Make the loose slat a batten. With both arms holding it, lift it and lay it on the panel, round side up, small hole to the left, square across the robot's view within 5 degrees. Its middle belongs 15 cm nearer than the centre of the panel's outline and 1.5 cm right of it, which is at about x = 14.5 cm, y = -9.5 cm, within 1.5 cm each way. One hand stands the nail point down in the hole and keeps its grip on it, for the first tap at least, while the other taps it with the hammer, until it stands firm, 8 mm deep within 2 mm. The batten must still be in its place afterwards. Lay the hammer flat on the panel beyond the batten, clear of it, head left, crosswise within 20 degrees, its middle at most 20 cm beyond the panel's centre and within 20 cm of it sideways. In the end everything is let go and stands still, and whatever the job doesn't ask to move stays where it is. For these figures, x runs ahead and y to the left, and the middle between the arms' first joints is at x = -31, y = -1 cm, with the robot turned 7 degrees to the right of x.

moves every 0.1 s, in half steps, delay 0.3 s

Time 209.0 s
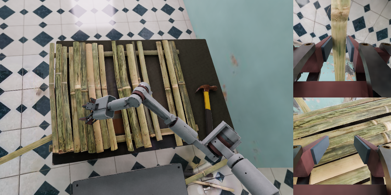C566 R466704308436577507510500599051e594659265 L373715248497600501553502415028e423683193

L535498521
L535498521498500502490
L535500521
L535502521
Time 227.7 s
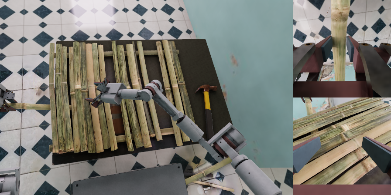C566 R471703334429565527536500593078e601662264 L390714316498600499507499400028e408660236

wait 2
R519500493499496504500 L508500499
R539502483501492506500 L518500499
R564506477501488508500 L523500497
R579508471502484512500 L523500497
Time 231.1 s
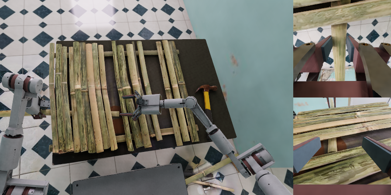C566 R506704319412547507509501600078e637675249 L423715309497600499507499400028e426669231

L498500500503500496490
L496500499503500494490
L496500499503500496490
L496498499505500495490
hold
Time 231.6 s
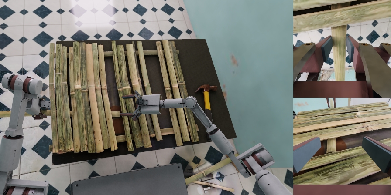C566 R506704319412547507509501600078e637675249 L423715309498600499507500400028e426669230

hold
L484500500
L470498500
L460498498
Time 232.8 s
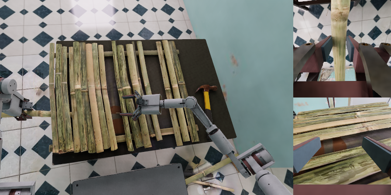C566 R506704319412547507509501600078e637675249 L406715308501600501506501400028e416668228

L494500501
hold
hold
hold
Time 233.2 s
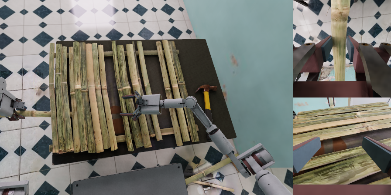C566 R506704319412547507509501600078e637675249 L401715308500600501507501400028e413667227

R500500500500500500474 L490498482500496500490
R500500500500500500474 L481500465500492500490
R500500500500500500482 L469500447500488500490
L463500434500484500490
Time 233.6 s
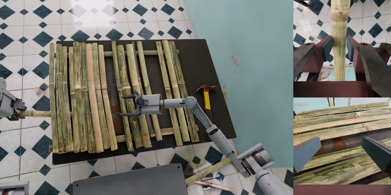C566 R506704319412547507509501600071e637675249 L400714307501600502507502400028e413668225

L460502429500482500490
L458502429500482500490
L458502427500482500490
L460500427500482500490
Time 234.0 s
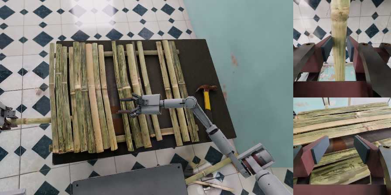C566 R506704319412547507509501600051e637675249 L393714294501600501518501402028e411672217

R504496501 L460500427500482500490
R506494499500500498500 L460502427500482500490
R506490499501498496500 L462502426500482502490
R510488499501498494500 L462500426500482502490
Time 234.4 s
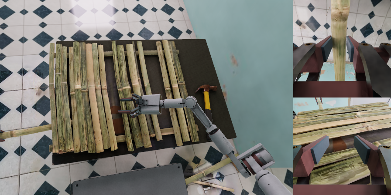C566 R506704319412547507509501600051e637675249 L384714278500600501532501405028e410676206

R514484502501498494500 L462500426500482500490
R514482500501498494500 L464500426500482500490
R516480500501498494500 L460502427500484500490
R518480501503498494500 L454502431500486500490
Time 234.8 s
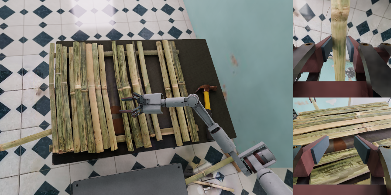C566 R509701318414550506508501600051e638674251 L376714262499600501544501410028e410679195

R522478501503498492500 L444500439500488500490
R524474500501496490500 L439500445500490500490
R528474502502496488500 L448498458500494500490
R532476503502496486500 L460498468500496500490
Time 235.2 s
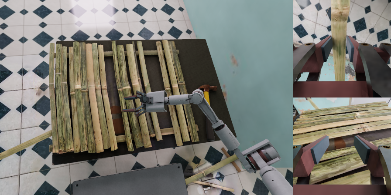C566 R513697318416555505506500600051e641671255 L366715248500600501554501416028e408680187

R536478503502494486500 L478480483
R540482504502494486500 L493462495
R542488502502496484500 L503438508500500498490
R542490502502494484500 L510420516
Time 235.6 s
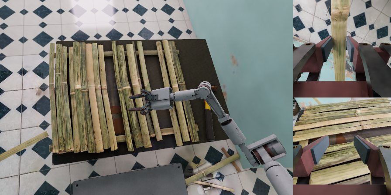C566 R519692318422563502502499600051e645667260 L358714240500600500557500418028e404678184

R542492502502494484500 L543448549502506500490
R542496502502496484500e508486515 L578482576502512500490
R544498502502494484500e506486513 L591494582500514500490
R542498502502494484500 L591494582502512500490e547504564
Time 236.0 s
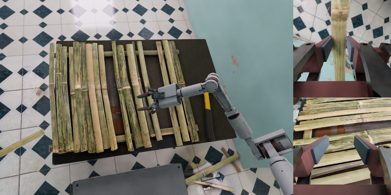C566 R529690318430572500497498600051e648662266 L361700244500600500556500417028e403676192

R542498502502494484500 L593494582502512498490e549502564
R542498502502494484500 L593492584500512498490
R544498502502494484500 L599494571500510500490
R544498502502494484500 L606496560502510500490
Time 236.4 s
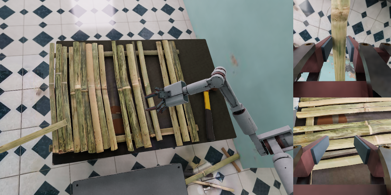C566 R538690318440580498492497600051e650658269 L382699262501600501548500412028e410677204

R542498502502496484500e497494508 L612498549502510498490
R542498502502496484500e493496505 L616500539500508498490
R540496502502494486500 L618500537500506500490
R542498500500494486500 L620498538500506500490
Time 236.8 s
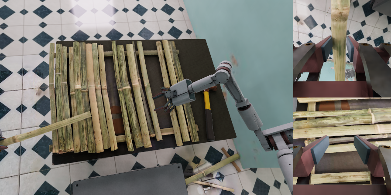C566 R549690319451587497488497599051e652654273 L404699275501600500541500409028e422677214

R542498500502494484500 L618498535500508500490
R542498502502494484500e493496505 L618500535500508498490
R538498502502494486500e488502502 L618500535500508498490
R530496500502496488500 L618498535500506500490
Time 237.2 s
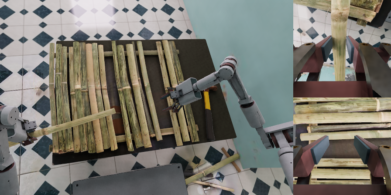C566 R558690318462592495483498599051e652652274 L429698283501600500538500407028e436676220

R532500501500496488500 L618498535500506500490e537486526
R530500502501496490500 L618498535500508498490e524484528
R526498502501496490500e490506499 L615502531502508500490
R524498500501496490500e486508498 L617504529
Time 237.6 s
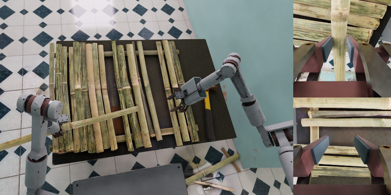C566 R565690318472596495479499598051e651651276 L455698291501600500534500406028e449674225

R514498498501498494500 L622506524500504498490e528478528
R516500500501498494500 L620506522501504496490e513476532
R514500502 L614506523
R512500500501498496500e489510494 L616508521500504498490
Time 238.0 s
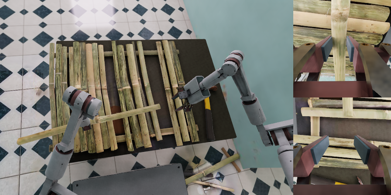C566 R571689318478598495477500597051e650651276 L481699297502600501531500405028e458670230

R506508499e483516489 L611506518e525468536
R494516499 L597504516e508464542
R498520500 L566504516
R498522498 L547502511500502500490
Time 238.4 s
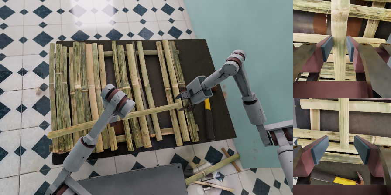C566 R574690318482598496476500597051e650651276 L507701302504600501528500404028e464664235

R498522498 L526500504e484484524
R498522500e490518484 L506500501e462488527
R500522500e488520484 L493500503
R496520497
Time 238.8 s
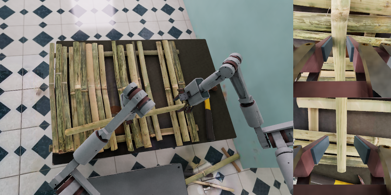C566 R573694318482598496476500597051e649654274 L518701304504600501527500404028e466659241

R498520498 Le471490518
R498520498 Le462486525
R498512500 L495500503
hold
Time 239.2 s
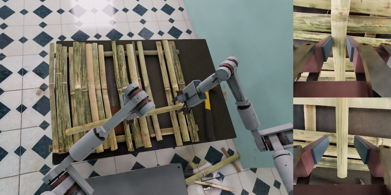C566 R573699318482598496476500597051e648656272 L518702304504600501527500404028e462658244

hold
hold
hold
hold
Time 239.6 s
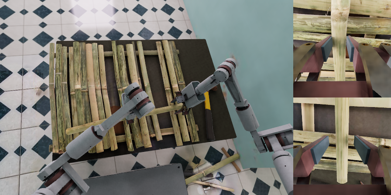C566 R573700318482598496476500597051e648657271 L517701305503600501527500404028e459656246

hold
hold
hold
R500502500500500500460
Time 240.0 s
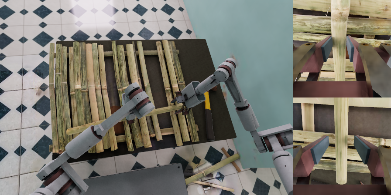C566 R573700318482598496476500597051e648657271 L517702304503600501527500404028e458656247

R500506500500500500460
R500504498500500500460
R500500498500500500475 Le485494508
R502500500500500500475 Le485494508
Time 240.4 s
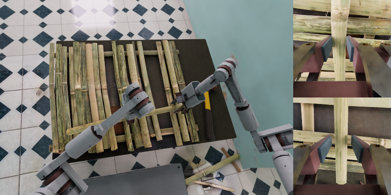C566 R573701318482598496476500597026e648657271 L517702304503600501528500404028e458656247

R502500500500500500475
R500512500 L502510498
R502522498 L503522496
R504522499 L502524498
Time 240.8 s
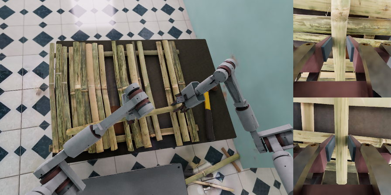C566 R573701318482598496476500597026e648658270 L517702304503600501528500404028e457656248

R502520498 L502522498e479498507
R502516498 L502518498e478496509
R502514498 L498514500
R502508498 L498508498
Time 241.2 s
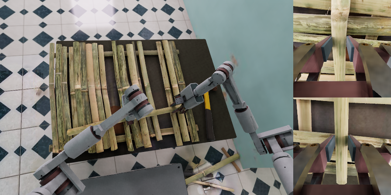C566 R573705318482598496475500597026e648659269 L518706304503600501528500404028e456656247

hold
hold
hold
R500500500500500500526 L500500500500500500514
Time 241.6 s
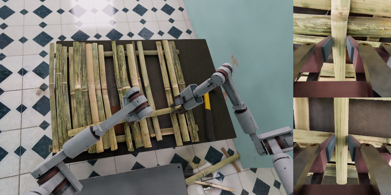C566 R573707318482598496476500597026e649659268 L517707304503600501527501404028e454656247

R500500500500500500526 L500500500500500500511
R500500500500500500522 L500500500500500498509
R500498502500500500505 L500500500
hold
hold
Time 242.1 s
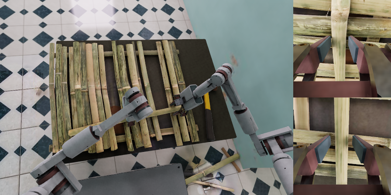C566 R573707317482598496476500597050e649659268 L517707304504600502527501404037e454656248

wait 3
R502482500 L500482500
R502466500 L500464500
R509444505500508500500 L497464506500474500500
R517428509500516502500 L495470509498448502500
R528446516502534502500 L495482509498434500500e512494502
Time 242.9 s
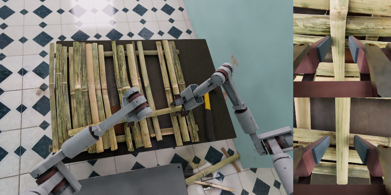C566 R574704317482598495475500597050e649658269 L517705304503600501527500404037e455656248

R539470522502552500500 L493490509498424500500e506498501
R543484521502554502500e512518475 L486496510498422502500
R542492520502554502500e510520473 L488498510498422502500
R540498518502554502500 L493498507498422500500e508498499
